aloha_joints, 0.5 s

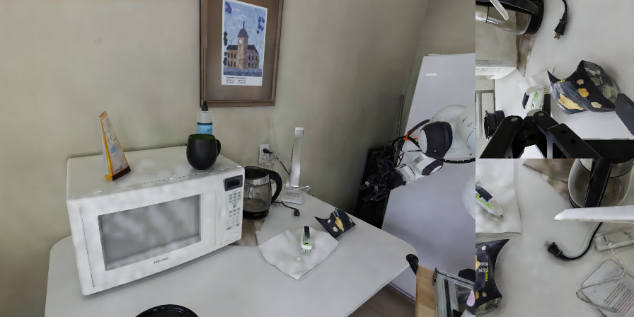R joints -68 67 -15 -60 62 80 121, 566 350 139, -60 65 -47, 43 -23 -87, 70. Camera -598 211 599, 77 56 -30, 60 -80 4
[-1.193, 1.163, -0.264, -1.041, 1.087, 1.404, 2.119, 0.80]

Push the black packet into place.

done
